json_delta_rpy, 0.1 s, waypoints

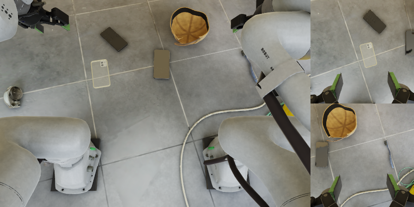R 355 -310 359, 42 -2 -90, 2 -100 3, 88. L 371 327 328, 32 -18 -93, -3 -98 18, 88. Camera -118 23 920, 35 -4 -94, -1 -100 4

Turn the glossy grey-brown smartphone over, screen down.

{"right": {"position": {"x": 12.8, "y": 45.5, "z": -43.2}, "rotation": {"roll": 0.9, "pitch": 1.2, "yaw": -1.0}}, "left": {"position": {"x": 39.6, "y": -27.0, "z": -43.0}, "rotation": {"roll": -6.2, "pitch": 3.7, "yaw": -2.1}}}
